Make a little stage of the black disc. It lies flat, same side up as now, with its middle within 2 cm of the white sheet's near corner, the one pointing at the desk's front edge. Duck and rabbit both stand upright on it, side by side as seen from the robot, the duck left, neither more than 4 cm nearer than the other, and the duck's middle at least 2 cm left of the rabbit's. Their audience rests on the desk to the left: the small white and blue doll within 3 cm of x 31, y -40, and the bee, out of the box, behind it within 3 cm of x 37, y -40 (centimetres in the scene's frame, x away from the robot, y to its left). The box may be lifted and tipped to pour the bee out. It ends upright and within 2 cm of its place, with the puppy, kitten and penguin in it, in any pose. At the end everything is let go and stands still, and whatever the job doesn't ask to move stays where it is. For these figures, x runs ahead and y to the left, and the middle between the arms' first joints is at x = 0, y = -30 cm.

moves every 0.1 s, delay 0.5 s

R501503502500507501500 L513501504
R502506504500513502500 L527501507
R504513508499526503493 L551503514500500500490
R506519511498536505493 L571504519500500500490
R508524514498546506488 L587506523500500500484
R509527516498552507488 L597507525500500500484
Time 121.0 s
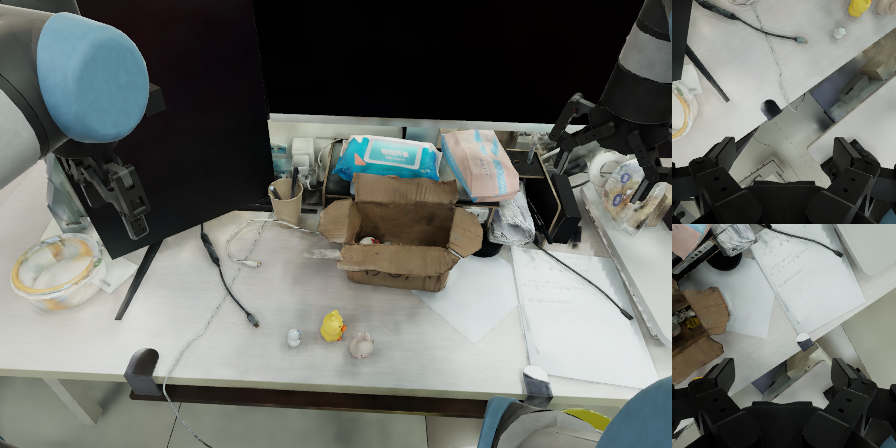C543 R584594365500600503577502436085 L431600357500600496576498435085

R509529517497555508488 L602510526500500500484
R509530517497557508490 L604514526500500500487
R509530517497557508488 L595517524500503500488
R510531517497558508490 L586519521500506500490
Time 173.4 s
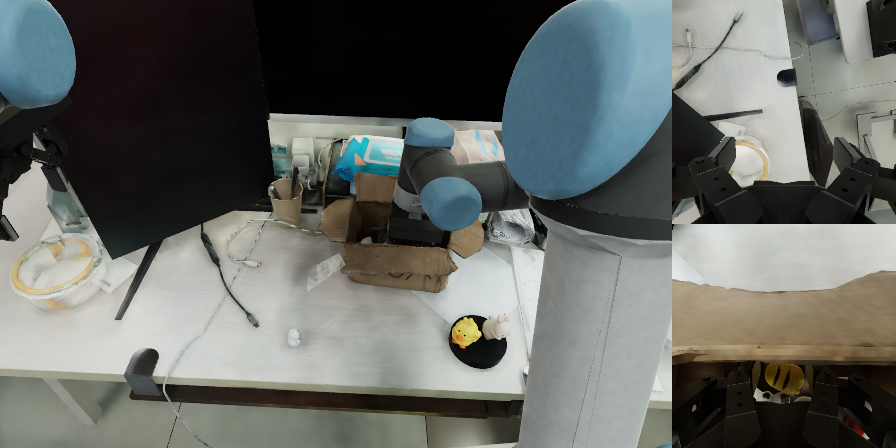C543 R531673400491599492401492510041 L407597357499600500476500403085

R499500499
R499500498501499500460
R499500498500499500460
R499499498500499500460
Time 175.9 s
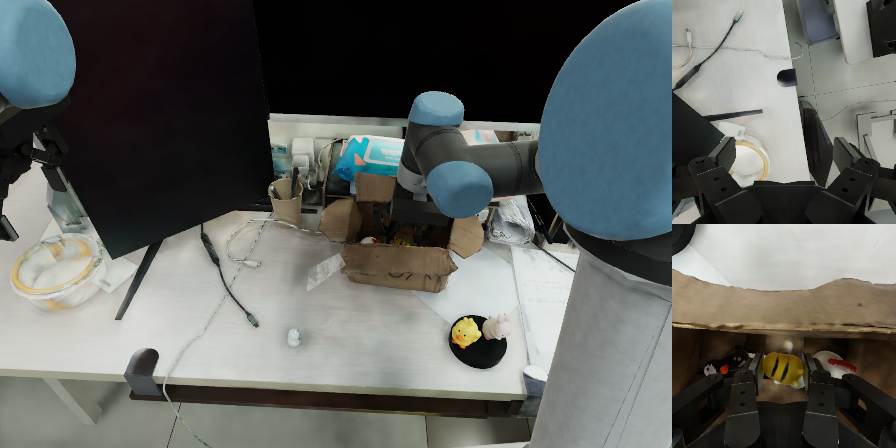C543 R532654401492600501401492509034 L407597357499600500476500403085

R503492501
R502496502
R502498502
R502499502
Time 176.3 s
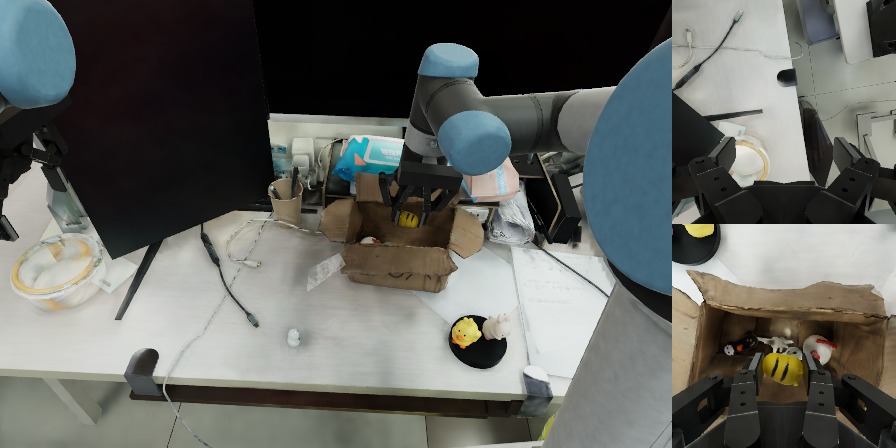C543 R533640401492600501401492509034 L407597357499600500476500403085

hold
hold
hold
hold
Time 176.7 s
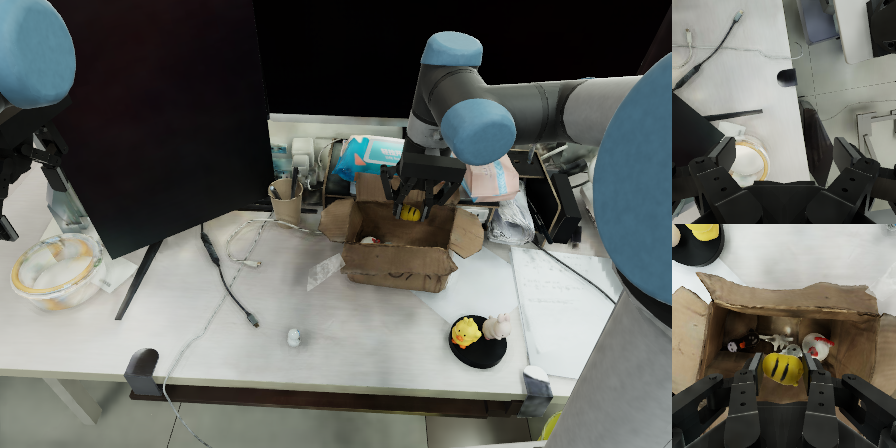C543 R533637401492600501401492509034 L407597357499600500476500403085

hold
hold
R498499485500501499490
R496497470500502498490
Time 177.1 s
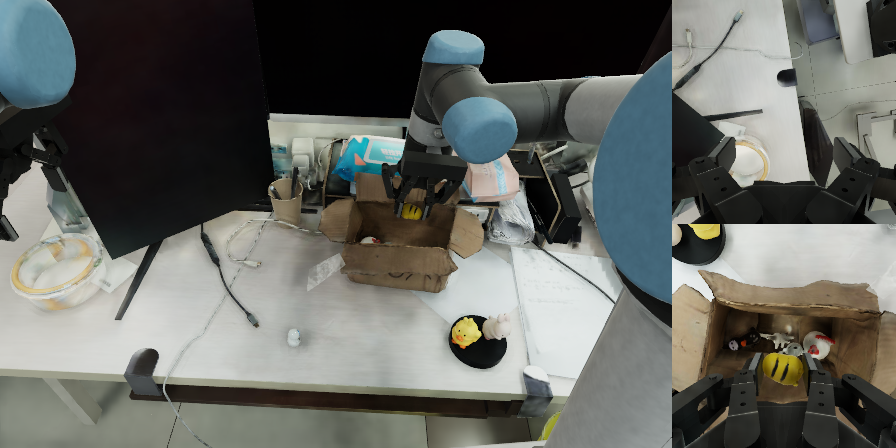C543 R534637401492600502401492509034 L407597357499600500476500403085

R494499444499503496490
R491502423499504495490
R490513414498504494490
R490524411498505494490
R492543426498504495490
R494558441498503496490
R496571463499502497490
R498580480
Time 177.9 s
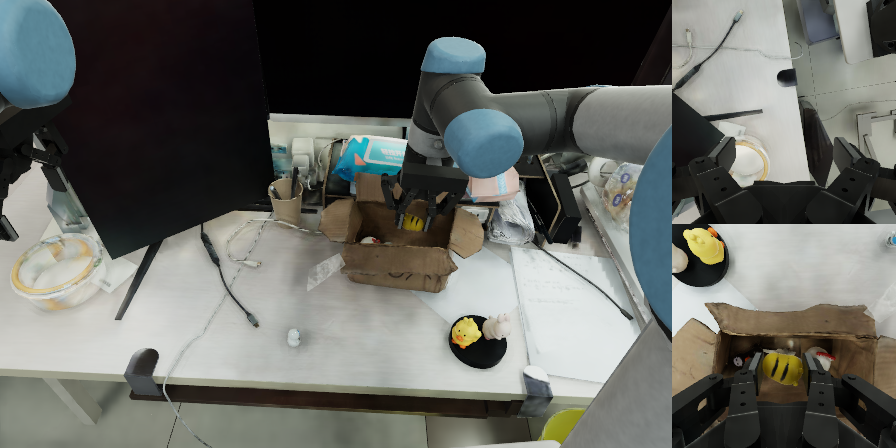C543 R533637388495600502401495512034 L407597357499600500476500403085

R499576490
R500570496
R500559497
R500551497
